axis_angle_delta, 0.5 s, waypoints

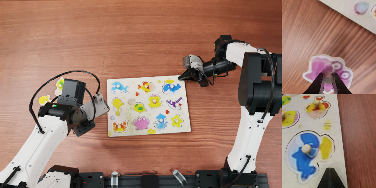R 373 -133 21, -6 83 -55, 100 2 -8, 0. L 212 213 62, 20 -4 -98, -85 -51 -15, 10. Camera 12 19 880, 33 0 -94, -2 -100 -1

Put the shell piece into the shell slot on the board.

right position: -1.3 -0.8 -2.4; rotation: -0.86 0.49 0.18 6.1
left position: 0.5 -4.0 0.4; rotation: -0.34 0.14 0.93 16.1; gripper: 0.0
